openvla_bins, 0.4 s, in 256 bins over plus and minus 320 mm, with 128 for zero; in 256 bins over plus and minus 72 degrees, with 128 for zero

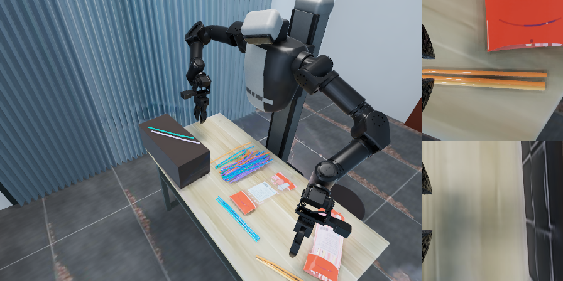R -70 -120 1482, -10 80 59, -57 -53 63, 39. L 304 419 908, -17 90 39, -50 26 -82, 21. Camera 997, 0 -76 -65

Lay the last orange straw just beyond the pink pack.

128 128 128 128 128 128 112 115 93 135 128 128 128 59
